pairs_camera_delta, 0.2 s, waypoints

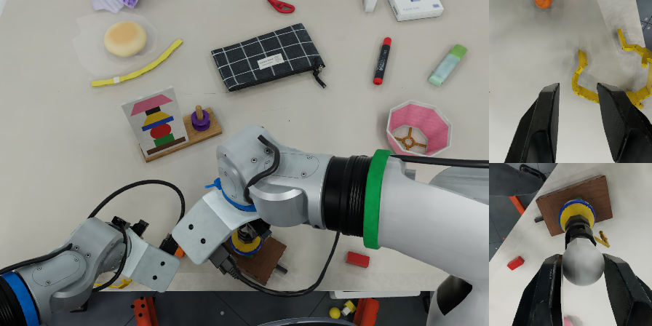R 4 74 508, 0 44 90, -66 -67 33, 33. L -179 131 604, -7 21 97, -47 86 -22, 29. Camera 671, 0 -44 -90

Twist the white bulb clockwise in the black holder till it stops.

R: position x=+1 y=+0 z=+1 grip=+18 | L: position x=+0 y=+0 z=+0 rotation rx=-0.1 ry=+0.1 rz=+0.0 grip=-1
